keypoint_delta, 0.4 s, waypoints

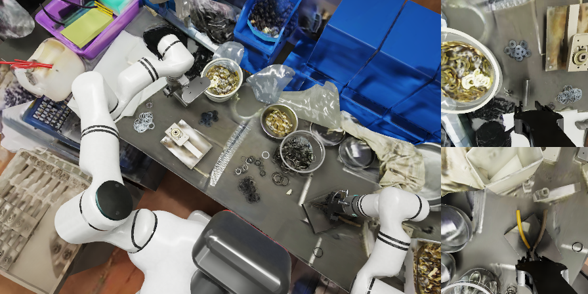R 346 901 44, -17 98 4, -23 0 -97, 14. L -166 875 456, -17 97 18, -73 0 -68, 41. Camera 933, 0 96 27, 100 0 0

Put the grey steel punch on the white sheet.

R499494499496499487503499514 L500503499496499497502499503
